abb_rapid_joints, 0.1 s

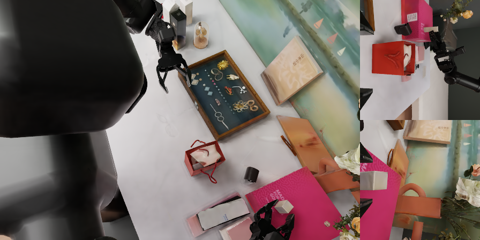R joints -38 -63 105 -85 -63 -46 -15, 451 -281 158, 87 41 -26, 42 -91 0, 51. L joints 114 107 54 -94 49 -42 -40, 285 194 218, -2 -94 -34, -100 2 1, 74. Camera 150 -193 936, 13 36 -93, 94 -34 0
T_ROB_R: MoveAbsJ [-37.9,-62.6,105.5,-85.0,-62.5,-45.9,-15.3], vmax, fine, tool0;
T_ROB_R: g_MoveTo 50.8;
T_ROB_L: MoveAbsJ [113.5,107.4,54.4,-93.8,49.0,-41.8,-40.2], vmax, fine, tool0;
T_ROB_L: g_MoveTo 74.1;

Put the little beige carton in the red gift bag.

T_ROB_R: MoveAbsJ [-38.0,-62.0,105.3,-84.4,-62.8,-45.6,-15.2], vmax, fine, tool0;
T_ROB_R: g_MoveTo 51.8;
T_ROB_L: g_MoveTo 75.9;
